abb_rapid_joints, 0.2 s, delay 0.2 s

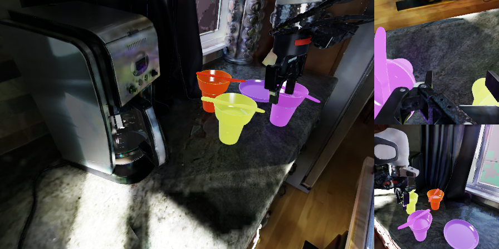R joints 0 -22 3 -145 1 117 11, 382 16 161, -14 -1 -99, 16 99 -3, 72. Camera 258 540 422, 52 -60 -61, -75 -67 2
MoveAbsJ [-0.3,-21.9,2.8,-144.9,0.6,116.9,10.5], vmax, fine, tool0;
g_MoveTo 71.6;

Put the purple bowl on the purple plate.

MoveAbsJ [-3.2,-22.2,5.9,-144.3,-10.5,119.2,17.2], vmax, fine, tool0;
g_MoveTo 36.2;
